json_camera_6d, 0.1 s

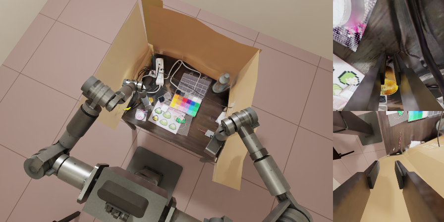R 221 142 972, 8 31 95, 58 -79 21, 25. L -142 -60 1448, 0 24 97, -42 -88 21, 11. Camera 1407, 0 -24 -97
{"right": {"position": [0.221, 0.142, 0.972], "rotation": [-0.813, -0.531, 0.240, 0.577, -0.790, 0.206], "gripper": 0.025}, "left": {"position": [-0.142, -0.060, 1.448], "rotation": [-0.907, 0.407, -0.105, -0.421, -0.882, 0.214], "gripper": 0.011}}

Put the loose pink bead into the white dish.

{"right": {"position": [0.220, 0.141, 0.969], "rotation": [-0.812, -0.532, 0.238, 0.578, -0.791, 0.202], "gripper": 0.026}, "left": {"position": [-0.139, -0.059, 1.453], "rotation": [-0.904, 0.415, -0.101, -0.427, -0.877, 0.220], "gripper": 0.011}}
